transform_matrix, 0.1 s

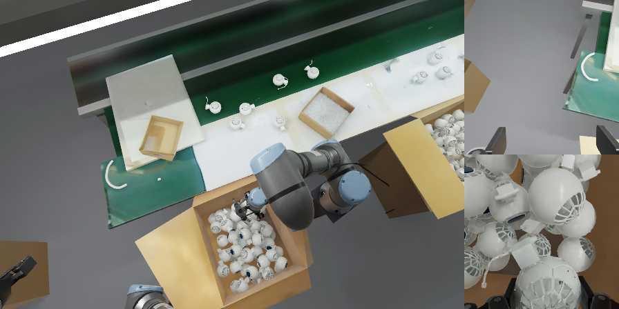R 182 -174 -64, 0 0 -100, 100 -8 0, 61. L 372 537 544, 49 0 -87, 2 -100 1, 87. Camera 81 22 1379, 26 -18 -95, -57 -82 0
right matrix: 0.081 0.997 0.000 0.182 0.997 -0.081 0.004 -0.174 0.004 0.000 -1.000 -0.064; gripper: 0.061
left matrix: 0.872 0.024 0.488 0.372 0.026 -1.000 0.003 0.537 0.488 0.010 -0.873 0.544; gripper: 0.087

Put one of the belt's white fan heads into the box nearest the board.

right matrix: 0.081 0.997 0.000 0.176 0.997 -0.081 0.001 -0.201 0.001 0.000 -1.000 -0.111; gripper: 0.021
